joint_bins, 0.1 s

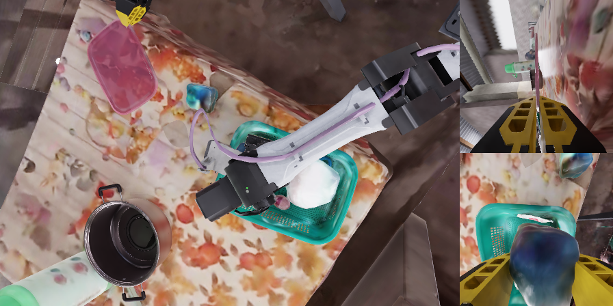R joints 153 132 124 -66 11 47, -440 36 -79, -16 30 -94, 96 25 -8, 63. L joints 121 127 40 79 -63 84, -332 494 -127, -100 -7 -7, 7 -1 -100, 2. Camera -211 -134 696, -28 27 -92, 47 -80 -38

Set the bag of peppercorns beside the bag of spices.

126 127 126 130 127 119 141 128 128 128 128 128 128 0
